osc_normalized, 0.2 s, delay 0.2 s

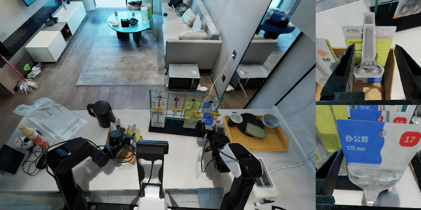R 432 -312 280, 98 -5 -19, -5 -100 0, 84. L 382 156 230, 84 -27 -48, -30 -95 1, 47. Camera -43 -19 1051, 62 2 -79, 6 -100 1

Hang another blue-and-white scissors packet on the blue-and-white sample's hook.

[0.004, -0.002, -0.003, 0.000, 0.000, 0.000, 0.16, 0.005, 0.000, 0.003, 0.000, 0.000, 0.000, 0.04]
